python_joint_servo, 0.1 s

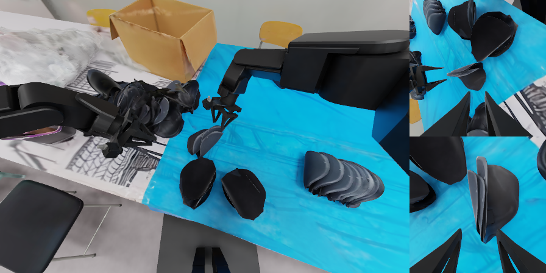R joints -74 12 100 -54 -42 79 18, 532 -33 121, -40 25 -88, 80 57 -20, 48. L joints 69 -66 -92 116 -22 -37 30, 412 186 204, -6 -69 -72, -44 66 -61, 20. Torso joints 42. Base. Camera 216 25 569, 50 0 -87, 0 -100 0
right.servo_j([-1.299, 0.206, 1.750, -0.935, -0.734, 1.370, 0.321])
right.gripper.move(0.048)
left.servo_j([1.198, -1.154, -1.611, 2.033, -0.376, -0.649, 0.527])
left.gripper.move(0.020)
torso.move(0.042)
base.move(0.000, 0.000, 0.000)

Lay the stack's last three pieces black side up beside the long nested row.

right.servo_j([-1.302, 0.200, 1.768, -0.935, -0.734, 1.359, 0.317])
left.gripper.move(0.021)
